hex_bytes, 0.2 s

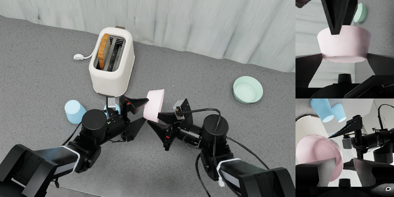R 35 763 279, -89 14 44, -45 -46 -76, 39. L 7 782 314, 79 24 56, -5 94 -33, 83. Camera 991, 2 91 41, 100 -2 0

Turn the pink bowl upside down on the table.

7FF8077F880C80E7F28668008008007F87FB7F71E2
